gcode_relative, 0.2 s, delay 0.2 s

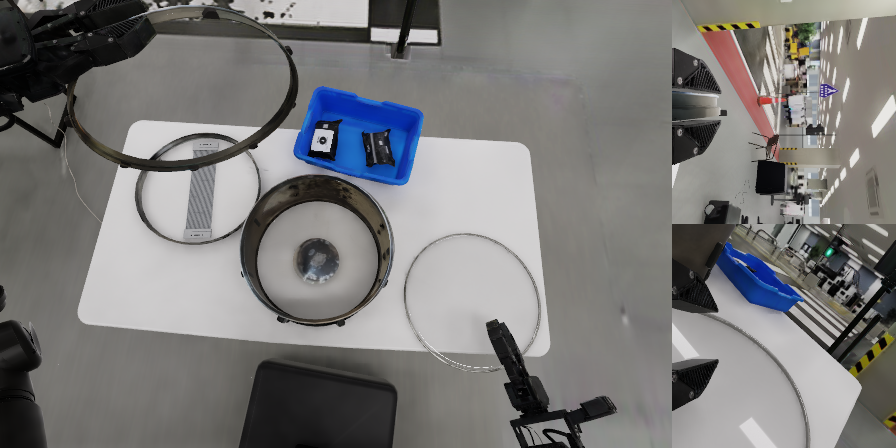R 360 -347 99, 88 34 -32, 0 -67 -74, 43. L 598 303 558, 59 -81 -2, -81 -59 -3, 24. Camera 304 7 861, 28 5 -96, 19 -98 0

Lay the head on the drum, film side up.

T1 G91 G1 X-42.8 Y-10.5 Z-1.9 A9.3 B-1.1 C-2.6 S41.3
T2 G91 G1 X0.0 Y0.0 Z0.0 A0.0 B0.0 C0.0 S0.0
